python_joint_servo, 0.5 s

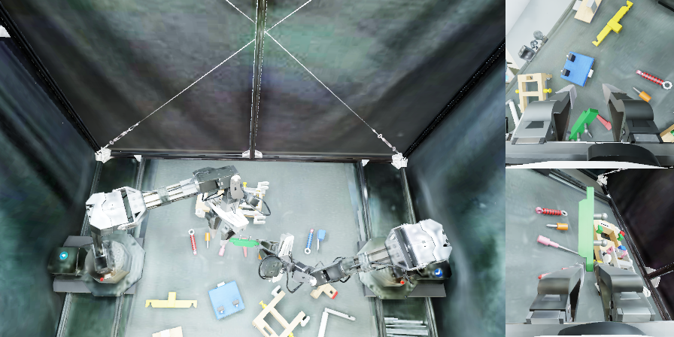R joints 12 7 42 -107 46 99, 53 -21 131, 53 75 -39, 78 -25 58, 8. L joints 23 18 -12 -30 107 -20, 43 103 226, -58 17 -80, 67 66 -34, 33. Camera -215 28 1236, 44 -2 -90, 1 -100 3
right.servo_j([0.208, 0.115, 0.734, -1.876, 0.800, 1.731])
right.gripper.move(0.008)
left.servo_j([0.403, 0.311, -0.206, -0.521, 1.866, -0.355])
left.gripper.move(0.033)

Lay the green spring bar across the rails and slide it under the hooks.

right.servo_j([0.163, 0.141, 0.768, -2.229, 0.763, 1.664])
right.gripper.move(0.000)
left.servo_j([0.398, 0.311, -0.200, -0.527, 1.869, -0.348])
left.gripper.move(0.034)
